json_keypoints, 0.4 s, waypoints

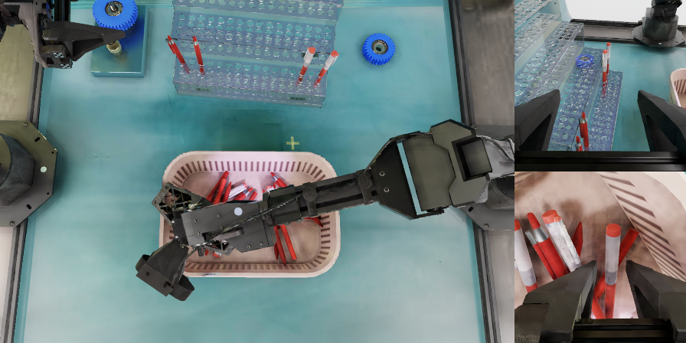R -77 100 27, 17 13 -98, 54 81 20, 23. L 180 194 269, 10 -99 -13, -100 -10 1, 62. Camera -161 6 793, 21 -2 -98, 0 -100 2
{"right": {"points": [-97.6, 84.2, 144.5, -89.2, 82.2, 22.8, -65.6, 117.5, 31.6]}, "left": {"points": [168.4, 312.8, 284.0, 138.9, 190.4, 269.2, 220.7, 198.4, 268.2]}}

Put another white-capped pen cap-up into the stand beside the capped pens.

{"right": {"points": [-97.0, 85.1, 143.7, -88.2, 82.7, 22.1, -64.9, 117.3, 30.6]}, "left": {"points": [167.9, 312.8, 284.6, 137.2, 190.4, 269.9, 220.4, 198.2, 269.0]}}
